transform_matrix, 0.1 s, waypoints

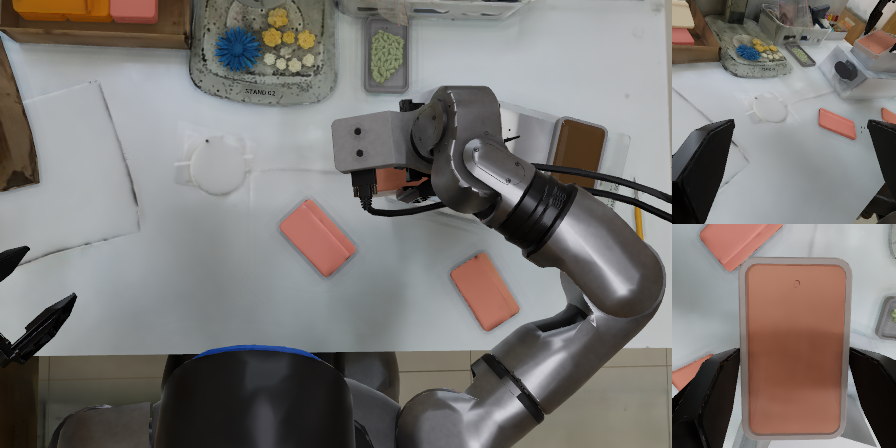R 256 -132 169, -9 14 -99, 99 8 -8, 59. L 138 228 187, 68 -69 -25, -58 -71 40, 76. Camera 150 -4 888, 6 -8 -99, 0 -100 8
right matrix: -0.066 0.994 -0.086 0.256 0.987 0.077 0.137 -0.132 0.143 -0.076 -0.987 0.169; gripper: 0.059
left matrix: 0.450 -0.580 0.679 0.138 0.128 -0.711 -0.691 0.228 0.884 0.398 -0.246 0.187; gripper: 0.076

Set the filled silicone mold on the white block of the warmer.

right matrix: 0.079 0.997 -0.005 0.273 0.964 -0.075 0.255 -0.192 0.254 -0.025 -0.967 0.189; gripper: 0.050
left matrix: 0.444 -0.584 0.679 0.138 0.128 -0.709 -0.694 0.228 0.887 0.395 -0.240 0.187
